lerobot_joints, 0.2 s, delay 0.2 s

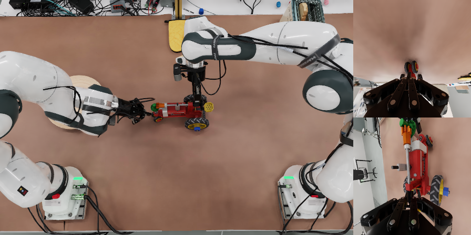R joints 29 34 18 -92 14 97 -50, 322 -66 155, -59 -5 -80, 80 2 -59, 12. L joints -38 10 -3 -151 -116 144 -23, 305 160 73, 5 -74 -67, 100 6 1, 0. Camera -84 15 1045, 36 1 -93, -1 -100 -1
{"right_j1.pos": 29.3, "right_j2.pos": 34.1, "right_j3.pos": 17.8, "right_j4.pos": -92.1, "right_j5.pos": 13.5, "right_j6.pos": 96.9, "right_j7.pos": -49.6, "right_grip.pos": 14, "left_j1.pos": -37.7, "left_j2.pos": 9.8, "left_j3.pos": -2.6, "left_j4.pos": -150.7, "left_j5.pos": -115.7, "left_j6.pos": 143.9, "left_j7.pos": -22.8, "left_grip.pos": 0}

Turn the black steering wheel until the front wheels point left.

{"right_j1.pos": 28.9, "right_j2.pos": 35.4, "right_j3.pos": 18.7, "right_j4.pos": -90.8, "right_j5.pos": 14.0, "right_j6.pos": 96.6, "right_j7.pos": -50.3, "right_grip.pos": 0, "left_j1.pos": -37.7, "left_j2.pos": 9.8, "left_j3.pos": -2.6, "left_j4.pos": -150.7, "left_j5.pos": -115.7, "left_j6.pos": 143.9, "left_j7.pos": -22.7, "left_grip.pos": 0}
